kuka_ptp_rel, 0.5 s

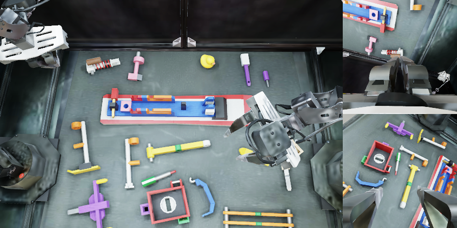R joints -19 -28 34 35 47 -70, 22 -113 256, -19 71 -68, 84 48 26, 47. L joints 53 -24 20 3 82 -50, 219 314 251, 19 -8 -98, -22 97 -12, 0. Camera -127 -7 849, 35 5 -94, 3 -100 -4

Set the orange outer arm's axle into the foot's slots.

R: PTP_REL {A1 9.22, A2 0.20, A3 3.60, A4 7.42, A5 -9.32, A6 1.64}
R: GRIP(46.6)
L: PTP_REL {A1 2.10, A2 -4.27, A3 -1.55, A4 -2.03, A5 5.40, A6 0.89}
